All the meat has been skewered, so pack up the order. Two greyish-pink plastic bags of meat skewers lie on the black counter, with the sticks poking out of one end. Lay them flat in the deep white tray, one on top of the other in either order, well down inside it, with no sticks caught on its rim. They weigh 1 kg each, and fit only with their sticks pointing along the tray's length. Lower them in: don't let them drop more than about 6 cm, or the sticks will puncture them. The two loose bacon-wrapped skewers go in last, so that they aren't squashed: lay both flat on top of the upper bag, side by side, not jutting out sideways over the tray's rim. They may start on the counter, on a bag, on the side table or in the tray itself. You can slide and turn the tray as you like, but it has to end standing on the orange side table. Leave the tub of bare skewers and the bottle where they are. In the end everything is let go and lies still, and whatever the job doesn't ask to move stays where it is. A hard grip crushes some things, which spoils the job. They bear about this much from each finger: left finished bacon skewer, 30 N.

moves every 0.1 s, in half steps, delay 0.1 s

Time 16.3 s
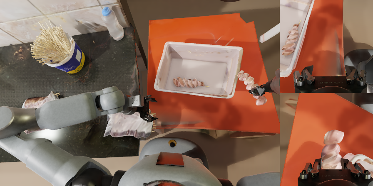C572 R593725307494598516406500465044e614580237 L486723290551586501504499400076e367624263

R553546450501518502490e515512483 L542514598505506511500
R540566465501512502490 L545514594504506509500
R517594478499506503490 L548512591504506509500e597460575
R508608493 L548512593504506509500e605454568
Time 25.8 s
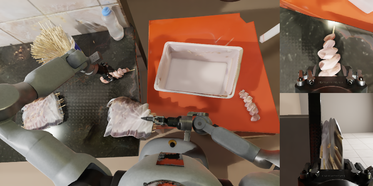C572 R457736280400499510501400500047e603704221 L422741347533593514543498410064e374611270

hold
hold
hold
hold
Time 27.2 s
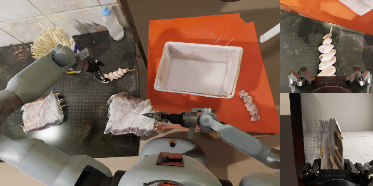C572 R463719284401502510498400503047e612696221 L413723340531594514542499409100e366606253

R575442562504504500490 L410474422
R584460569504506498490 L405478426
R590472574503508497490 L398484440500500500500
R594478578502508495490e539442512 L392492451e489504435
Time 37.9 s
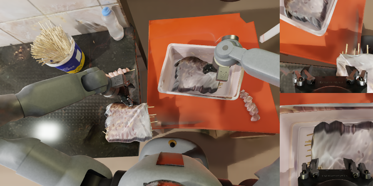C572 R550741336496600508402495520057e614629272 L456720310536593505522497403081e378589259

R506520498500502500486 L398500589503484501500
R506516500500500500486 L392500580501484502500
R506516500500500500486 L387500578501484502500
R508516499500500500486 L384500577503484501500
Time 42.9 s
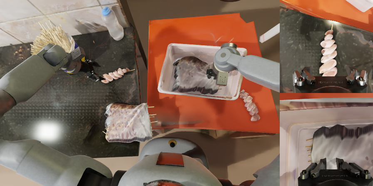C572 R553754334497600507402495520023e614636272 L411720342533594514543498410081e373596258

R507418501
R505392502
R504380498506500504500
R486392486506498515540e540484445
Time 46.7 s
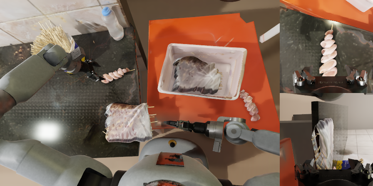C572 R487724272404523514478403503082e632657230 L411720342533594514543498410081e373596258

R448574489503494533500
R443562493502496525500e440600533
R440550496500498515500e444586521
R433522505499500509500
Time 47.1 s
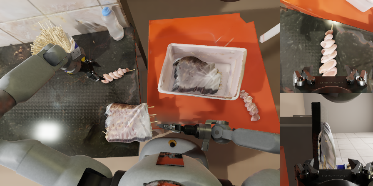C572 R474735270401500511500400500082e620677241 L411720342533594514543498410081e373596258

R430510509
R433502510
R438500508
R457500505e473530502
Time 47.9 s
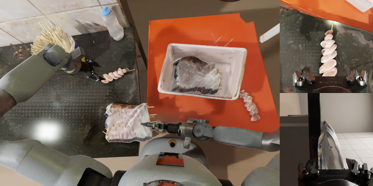C572 R457736272401498511502400500052e610689245 L411720342533594514543498410081e373596258

R500502500500500500460
R500502500500500500460
R500502500500500500460
R500502500500500500460
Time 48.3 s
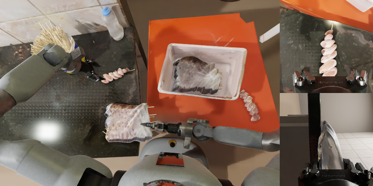C572 R457736272401498511502400500049e610689245 L411720342533594514543498410081e373596258

hold
R500492500
R500482500
R502458504
R505434507
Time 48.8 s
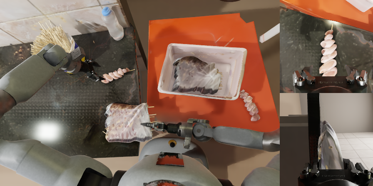C572 R457735272401501511500400501049e611687245 L411720342533594514543498410081e373596258

R513406521
R516380530503498507490
R529378544506500509490e541454483
R544394551505502507490e541454475
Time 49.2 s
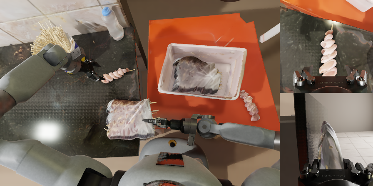C572 R462721278401503511498400501049e618679244 L411720342533594514543498410081e373596258

R565428560502504504490
R576446564503504501490
R583458568504504498490
R588464572504506498490
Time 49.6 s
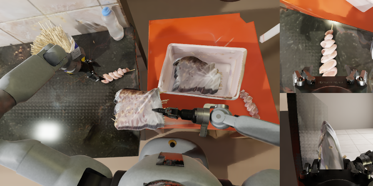C572 R478715290401507513494400502049e626670238 L411720342533594514543498410081e373596258

R591468575503506501490e525466466
R589468576503506501490e520472468
R589468576502508499490
R589468576504508498490
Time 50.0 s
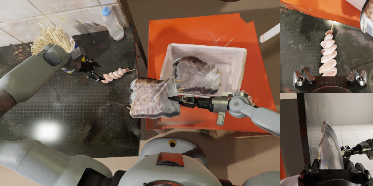C572 R498716303402512517488401504049e630662233 L411720342533594514543498410081e373596258

R590464578504506500490
R591464580502506499490
R591466582502508499490
R591464582504508500490
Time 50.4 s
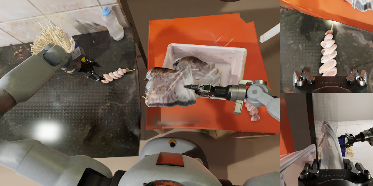C572 R514715315403517519484401505049e632657232 L411720342533594514543498410081e373596258

R591464580504508500490
R591464582504508498490
R585464576504508498490
R576466571504506500490
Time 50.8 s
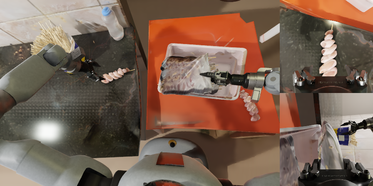C572 R534715329405522523479402506049e633653233 L411720342533594514543498410081e373596258

R551468551
R531468539503504503490
R509470522
R497468514504502505490
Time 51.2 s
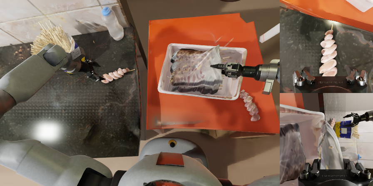C572 R544714336406524525476403506049e632645240 L411720342533594514543498410081e373596258

R491468510503500507490
R491466510504500509490
R491466510504500509490
R491468510505500507490
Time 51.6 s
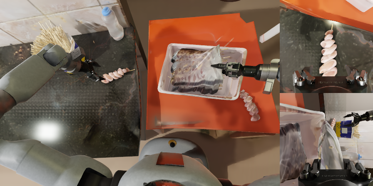C572 R545714337406524525477403506049e632644241 L411720342533594514543498410081e373596258

R493474509504500505490
R495484504
R496490502
R498494501
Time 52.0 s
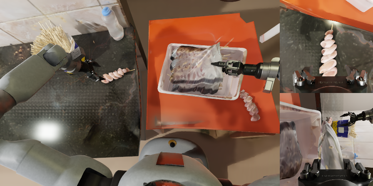C572 R544711338406522526479402504049e632644241 L411720342533594514543498410081e373596258

hold
hold
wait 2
R499508498501500497490 L507512501
R501516497501500493490 L513524506
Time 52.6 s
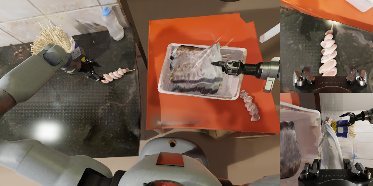C572 R544710338406521526479402504049e632644241 L412721342533594514543498410081e373597260

R504536494504498488490 L527548508500502500500
R505550491508496482490 L538562515500504500500
R506560493508496482490e495494515 L537566511
R505566491506498483490e494494517 L531562513500504500500
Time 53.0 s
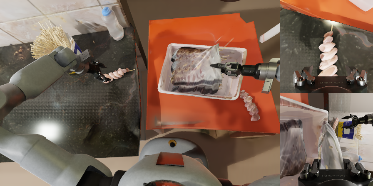C572 R544717337407528526471404499049e632644242 L417731344533593513542498409081e375601266

R505560491503498486490 L523550508
R507552495503498490490 L516540507e506526521
R506540498501498493490 L509524507e501520513
R507532497 L506516504
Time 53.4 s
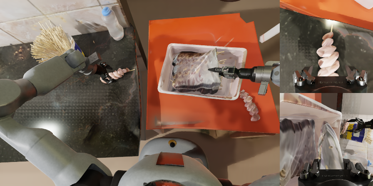C572 R544727336409534525463407495049e630644245 L422742346533593512540498408081e378606272

R506520498499500498540 L502506504501498502493
R505514496499500498540 L501502502500500500493
R507518495498500494540e497488510 L504498500500500500486
R510524494497500493528e497488510 L503500501500500500486
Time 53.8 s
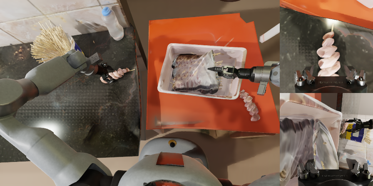C572 R544726337409532525465406495080e630644246 L422742346533594513541498409074e378607273

R510522492498498494514 L502500499500500500486
R511526489498500494506 L502498499500500500486
R510520494 L502500499500500500486
R506510498 L502500499500500500486
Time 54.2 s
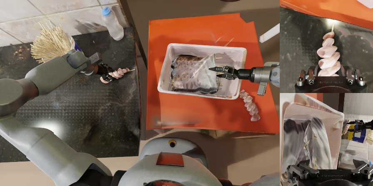C572 R544728337410534525463407495101e630643247 L422742346533593513541498409052e378607273

R503506497 L500500500500500500486
R501506497 L502500499500500500486
R501504497 L500500500500500500486
L500500500500500500486
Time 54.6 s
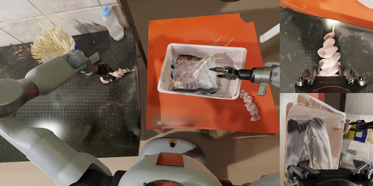C572 R545729336410535525463407495101e630643247 L422742346533594513541498409043e378607273

L500500500500500500486
L500500500500500500493
R498504501498500496500 L500500500500500500493
R499508503494502491500 L500500500500500500493
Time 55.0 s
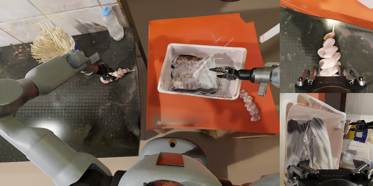C572 R545729336410536525462408496101e630643247 L422742346533594513541498409042e378607273

R497512503488504486500
R494518502485506480500
R492522501485504474500
R489524500484504472500e492466523
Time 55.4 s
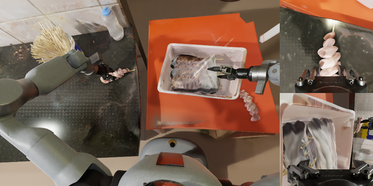C572 R545734338417550525450414506101e630640247 L422742346533594513541498409042e378607273

R487522501488502470500e488464529
R488524498491498467500
R492522497493498466500
R498520496493498466500
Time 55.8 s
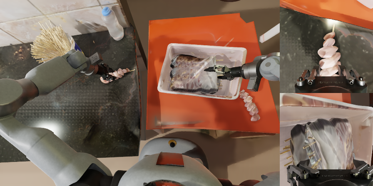C572 R546742338433571521431429515101e628634252 L422742346533594513541498409042e378607273

R509518494493498466500 L500494500
R519516492493498466500 L500486500
R527500491495498465500 L504464500500502500490
R530488494494498464500 L507448501
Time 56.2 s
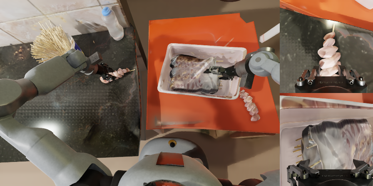C572 R550746337453587517415450518101e625629257 L422740346533594513540498409042e378606272

R527452493492498464500 L526438500504506498490
R526422494493498466500 L543436495504510500490
R532398494498496468500 L572450490504514500490
R542396485498494468500 L593464490506516500490e510488504
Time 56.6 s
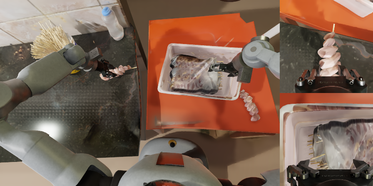C572 R557735335476596511406474520101e622619258 L429728345533593513536500407042e378600269

R566422471500488474473e519476456 L609480486506516498490e516498517
R585452459503484480473e539504432 L613490487506516498490
R603484441503484486481 L615494486504516500490
R610498436504480488500 L615494486504516500490
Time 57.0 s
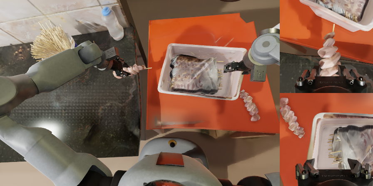C572 R573721328493599511401492511077e626613249 L451724343535593513526504403042e384598273

R603526424503478492500 L615494486504518498490
R594538423503476492500 L613496487504516498490
R587562411501474493500e507464426 L612496489504514500490
R571580409501472497500e522516420 L614498488504516500490
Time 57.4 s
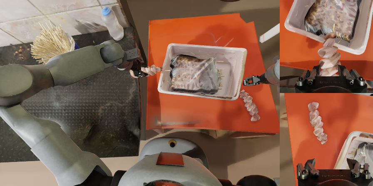C572 R595728313497599515401499489075e631609229 L478723340537592511513507401042e397596283

R550586411499474503500 L612500489504516500490
R541582421501476502500 L611502492503514501490
R527560444501484502500e502500473 L612500494503514501490
R515540462499492503500e488456518 L613500497503514501490
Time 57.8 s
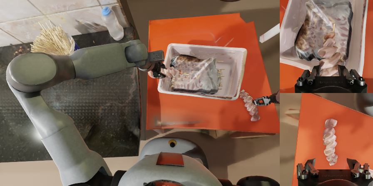C572 R603743299494599515404498473075e635614216 L498724337537593509503508400042e410597291

R518516482498494496500 L611500498503512501490
R511508489 L613500497502512499490
R506504498e483460533 L603500499504512498490
R506502498e480452541 L593500501504510500490
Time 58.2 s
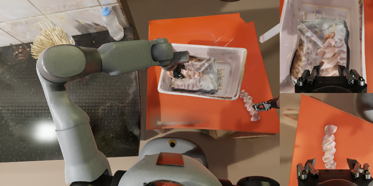C572 R604746296492599515405497470075e633608219 L524725334537593506492510401042e429599297

R510504494 L565498502503506501490
R506504493 L546496503502504499490
Re490480517 L518498508
R503500503e489476520 L509498505
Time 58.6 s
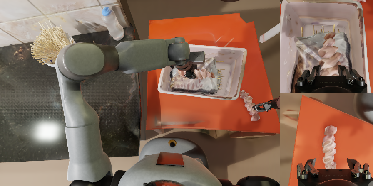C572 R605746295494599514405498470075e631605222 L534725334537593506488511401042e438601299

L500498506
L500498504
L502498504
L502498504
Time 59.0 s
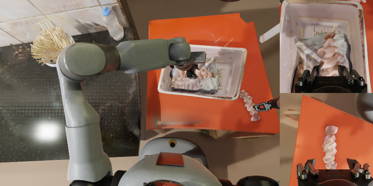C572 R605746295494599514405498469075e630603224 L534725334537593506488511401042e438601299

hold
hold
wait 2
R500510500 L497510497
R500522500 L495522493501502497490
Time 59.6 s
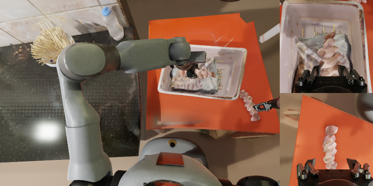C572 R605747295494599514405498470075e630603225 L535725334537593506488511401042e438602299

R501546502 L491544489503504497490
R501564502e508542531 L486560486503504497490
R502576499e507548538 L488558486e478548515
R502578499 L490548491501502497490e477548513
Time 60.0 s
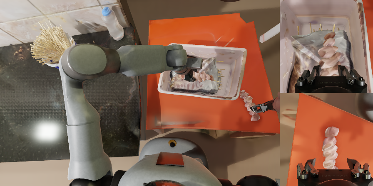C572 R605757295494599514405498470075e632609230 L533734333539592507486514402042e437606301

R501568502 L498528496
R501558502 L500516496
R501542508 L499508498500500500516
R500532506 L497504499500500500516
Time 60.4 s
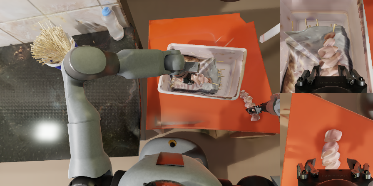C572 R605770295493599514405498470075e632617238 L533739332541591507486514402043e434612302

R499520507 L498502501500500500512
R500514504 Le492512501
R500506506502500499493 Le490512502
R502500506502500499493
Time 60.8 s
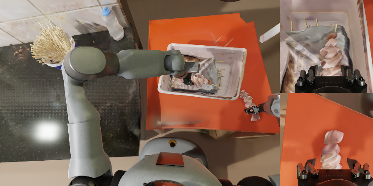C572 R605774296494599514405498470073e631619242 L533739332541591507486514402057e434613303

R500498504500500500486
R500498504500500500486
R500498504502500499486e503504492
R499498503502500499486
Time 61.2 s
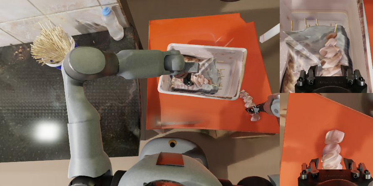C572 R605774296494599514405499470058e631619242 L533739332541591507486514402057e433614303

R497500499501500502486
R498500501500498500486
R500500500500500500486
R500500500500500500486
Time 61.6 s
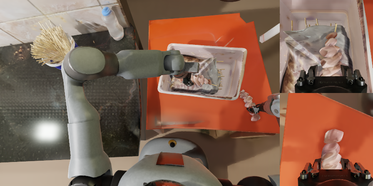C572 R605774296494599514405498469044e631620241 L533739332541591507486514402057e433614303

R500500500500500500486
R500500500500500500493
R500490500500500500493 L502490499
R500482500500500500493 L501480497
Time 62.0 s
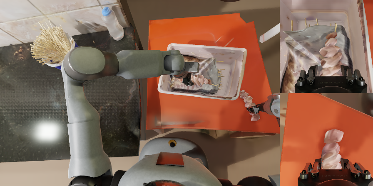C572 R605774296494599514405498470044e631619240 L532739332541591507486514402057e433613302

R499458503502496499490 L494454496
R496438502502492499490 L484434493
R490412506504486500490 L464416497
R489396509504482500490 L444408495
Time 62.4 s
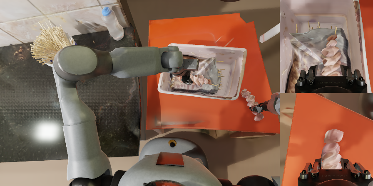C572 R605762296494599514407500463044e632612232 L529727331541591507486514402057e426605299

R487386512506478500490 L415422498
R489382511507474497490 L393440496
R489382511507474497490 L374462493
R489386511507472495490e485454437 L370470492e407464434
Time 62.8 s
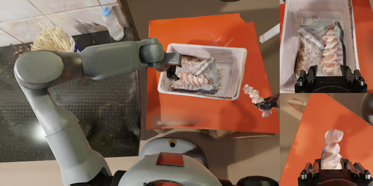C572 R602739297492598517415502448044e629600222 L507712332541591508486515402057e408595288

R473410524507472495490e487468462 L366474489e407472430
R444430544511474500490 L368472493
R430458550504470494490 L377474494
R413478563504468494490e469470588 L386476496
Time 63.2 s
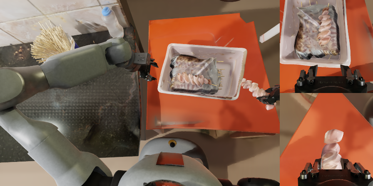C572 R594724305493598520427508432044e624591223 L480707331540591507486514402057e390592275

R404490567505468496490e453462608 L419482496
R409494569505468491490 L447488498e460514465
R408498572503470492490 L480494497e478512483
R404498573502470495490 L496498500
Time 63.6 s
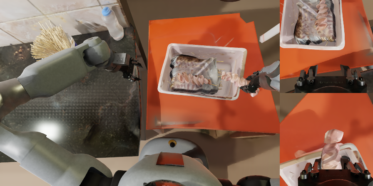C572 R577723316492597521443513419044e617586240 L467705330540591507486514402057e381592266

R406502572500470496490e424482604
R406506572500472496490e416488601
R409508574500472494490
R407508574498472496490
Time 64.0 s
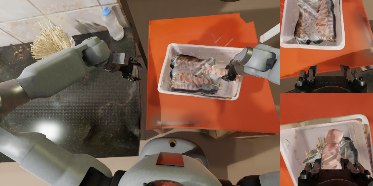C572 R556724332491598519464514408043e601584262 L467704330541591507486514402057e380593266

R413508572498474496490
R421506566500476496490
R442504549501484497490
R462502535502490499490
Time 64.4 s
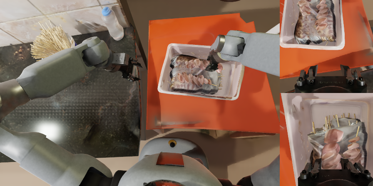C572 R540725343490598517480514403043e588587274 L467704330541591507486514402057e380593266

R483500518
R494498507
hold
hold
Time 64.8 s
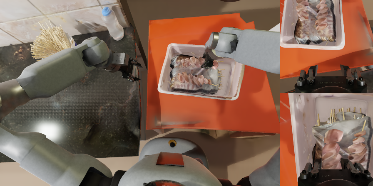C572 R538726345490598517482515403043e585588277 L467704330541591507486514402057e380593266

R499510503
R499520503
R500538500500502500490
R500548500
R499550498
